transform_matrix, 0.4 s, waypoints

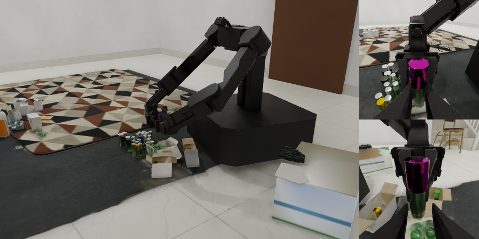R 449 -6 196, 1 100 -9, 100 -1 0, 35. L 446 4 227, -1 -100 -10, -100 1 0, 17. Camera 954 1681 879, -33 -88 -34, -94 35 0
right matrix: 0.004 1.000 0.008 0.449 0.091 -0.009 0.996 -0.006 0.996 -0.003 -0.091 0.196; gripper: 0.035
left matrix: -0.004 -1.000 -0.010 0.446 -0.096 0.010 -0.995 0.004 0.995 -0.003 -0.096 0.227; gripper: 0.017

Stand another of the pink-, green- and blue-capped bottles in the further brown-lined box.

right matrix: 0.005 1.000 0.004 0.448 0.093 -0.004 0.996 -0.007 0.996 -0.005 -0.093 0.195; gripper: 0.010
left matrix: -0.005 -1.000 -0.008 0.446 -0.095 0.008 -0.995 0.004 0.995 -0.004 -0.095 0.227; gripper: 0.011
